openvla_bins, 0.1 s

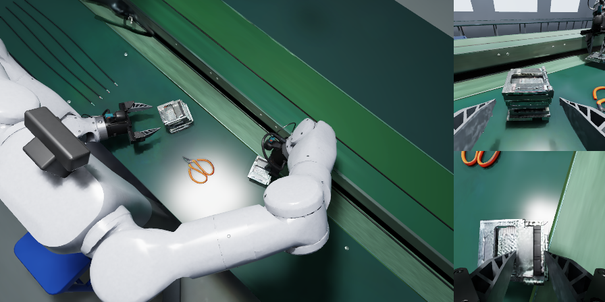R 136 44 1000, -36 29 89, 43 -79 43, 32. L -247 -108 1007, 87 -24 43, 38 89 -27, 82. Camera 1017, 0 -29 -96

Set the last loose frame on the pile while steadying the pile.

128 128 129 128 128 128 0 128 128 128 128 128 128 255
